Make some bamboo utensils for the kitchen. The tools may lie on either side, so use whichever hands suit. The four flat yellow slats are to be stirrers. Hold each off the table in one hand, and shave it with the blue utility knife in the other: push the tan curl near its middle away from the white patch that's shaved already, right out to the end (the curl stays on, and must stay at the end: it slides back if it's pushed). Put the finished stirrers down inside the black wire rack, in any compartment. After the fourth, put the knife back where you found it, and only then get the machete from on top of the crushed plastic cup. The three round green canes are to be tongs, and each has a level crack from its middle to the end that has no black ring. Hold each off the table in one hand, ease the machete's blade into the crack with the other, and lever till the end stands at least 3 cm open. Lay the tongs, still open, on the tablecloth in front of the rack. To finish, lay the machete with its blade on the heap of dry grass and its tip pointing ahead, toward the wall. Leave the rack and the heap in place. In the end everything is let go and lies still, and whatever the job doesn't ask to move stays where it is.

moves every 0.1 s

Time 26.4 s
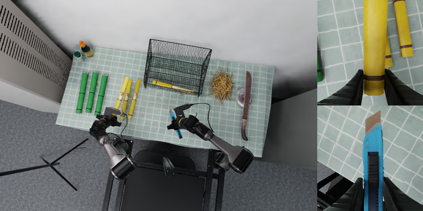C579 R520789283478597510592518534024 L432805294518591538593497464023

L545495500501523501490
L545498499500523501490
L544498499500523501490
L544498500500523502490
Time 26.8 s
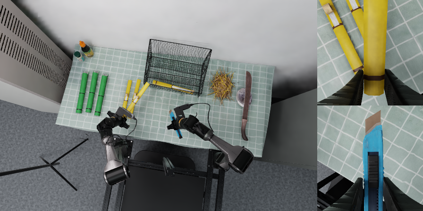C579 R520789283478597510592518534024 L448806293527592529579496439023

L543498501500522502490
L542497503501522502490
L541496505502521502490
L542495506502522501490
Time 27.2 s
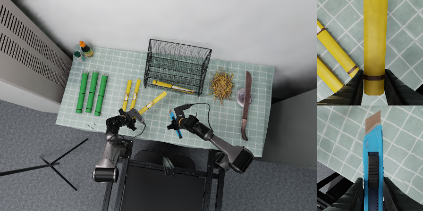C579 R520789283478597510592518534024 L460807291531593520562496422023

L543495507502522501490
L544495507502522501490
L543495506502521501490
L540495506502519500490
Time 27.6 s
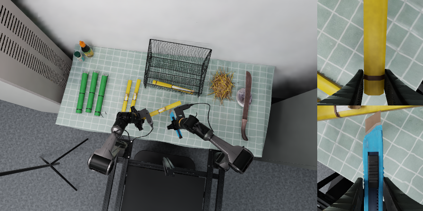C579 R520789283478597510592518534024 L474808290532594507537495407023

L532494506502514499490
L527494506502512499490
L524494506502511499490
L522493506502510499490
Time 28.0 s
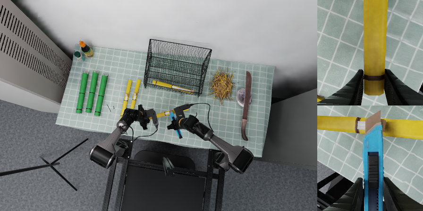C579 R520789283478597510592518534024 L482809290532595502524494403023

L519493505502508499490
L516493504502507499490
L513494503502505498490
L512494504502505498490
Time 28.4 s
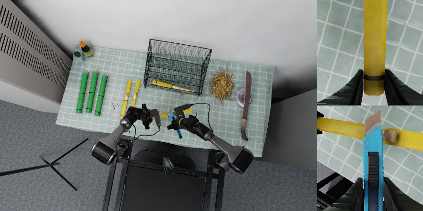C579 R520789283478597510592518534024 L485809290532595500518494402023

L513493504502505498490
L515493503502505498490
L513493503502504498490
L510493503502503498490
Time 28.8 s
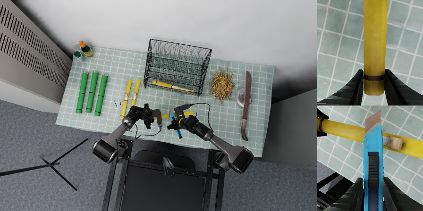C579 R520789283478597510592518534024 L488809290531595498513494401023

L507492504502502498490
L506492504502501498490
L505493503
L505493503
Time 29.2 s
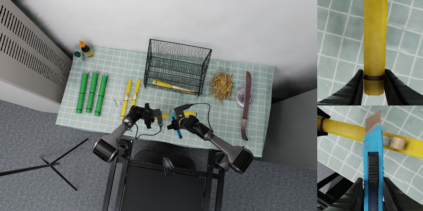C579 R520789283478597510592518534024 L488809291532595499512495401023

L504494502
L503495501
L502497500
L501498500
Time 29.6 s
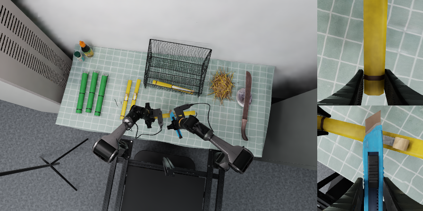C579 R520789283478597510592518534024 L489808291532595499511495401023

hold
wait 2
R501504503
R502508505500500501490
R507512506
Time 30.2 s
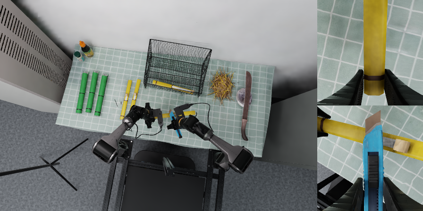C579 R521790283477597511592518534024 L489808291532595499511495401023

R511515506499500502490
R520511504
R527504502
R533498501
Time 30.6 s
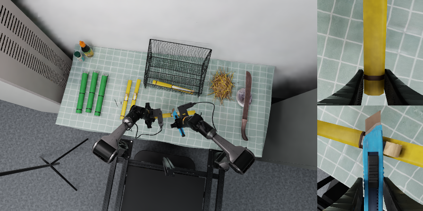C579 R526792285475596511592520534024 L489808291533595499511495401023

R539497501
R542496501
R543496500
R542496499
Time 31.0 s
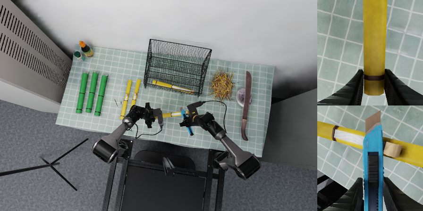C579 R538791287474596511592521534024 L490807291533594499512495401024

R541496499
R534496498
R528497498
R517499497
